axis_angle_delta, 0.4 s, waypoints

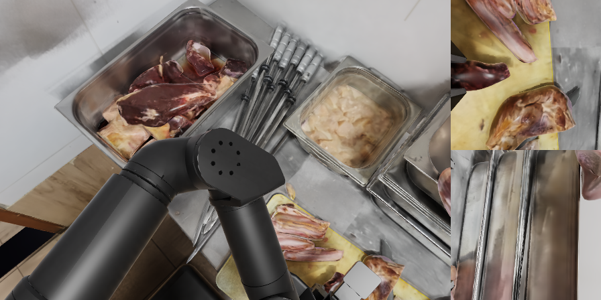R 459 -232 163, 95 13 -28, 15 -99 2, 107. L 333 -69 78, 37 -14 -92, -4 -99 14, 29. Camera 219 138 803, 28 26 -92, 69 -72 0

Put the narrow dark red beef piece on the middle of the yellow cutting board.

left position: -0.1 -0.9 -2.1; rotation: 0.28 0.91 0.30 0.3; gripper: 1.0
